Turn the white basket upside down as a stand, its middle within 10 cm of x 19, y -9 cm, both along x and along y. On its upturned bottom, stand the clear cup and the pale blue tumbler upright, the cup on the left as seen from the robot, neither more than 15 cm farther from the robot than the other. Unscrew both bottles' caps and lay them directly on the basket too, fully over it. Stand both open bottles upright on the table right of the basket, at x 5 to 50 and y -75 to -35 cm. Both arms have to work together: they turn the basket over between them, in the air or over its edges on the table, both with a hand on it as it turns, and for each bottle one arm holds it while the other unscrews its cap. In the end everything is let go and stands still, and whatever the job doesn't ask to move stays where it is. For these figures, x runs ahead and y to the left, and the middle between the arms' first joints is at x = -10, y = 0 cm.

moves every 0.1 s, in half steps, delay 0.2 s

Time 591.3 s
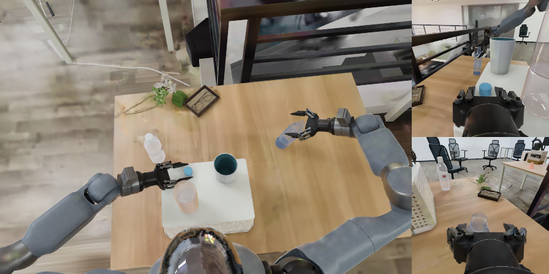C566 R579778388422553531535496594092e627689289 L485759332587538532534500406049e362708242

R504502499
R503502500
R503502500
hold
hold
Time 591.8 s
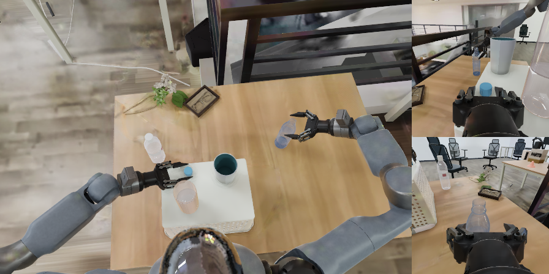C566 R580779388422554531535496594092e627689289 L485759332587538532534500406050e362708241

hold
R517480486 L486492494
R533458473 L470486487
R534454475 L460486491
R524448479500496500500 L460482494
R524440479 L456480495
R528434486503496500500 L452482500
R494438491503488500500 L450486512
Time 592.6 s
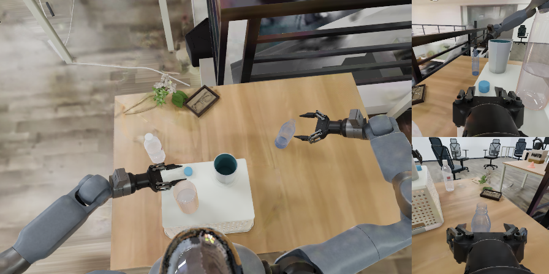C566 R587769382422554530534497594092e631687281 L479756329587538530533499406050e361704236

R465440501503484500500 L447488524501500501500
R462454507503486500500 L459492524
R453472501501486501506 L462496527501498501510
R439480495500484503506 L464496524501500501510
R429478494501484501500 L462494529501500501507
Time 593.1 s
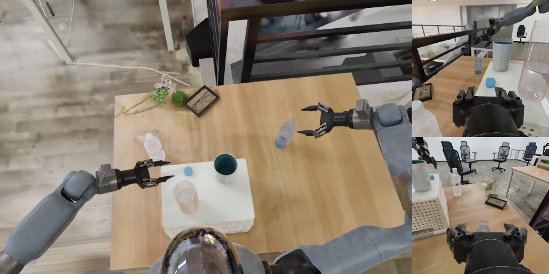C566 R584756381419554523525496597093e631684280 L469753332588538530532500405051e361702232

R427488494500486500500 L469494525
R424494497499486501500 L473494527500502500500
R424498497499484501500 L476494524
R426504497500486500500 L476494524501502499500
R426508497500488500500 L476494521
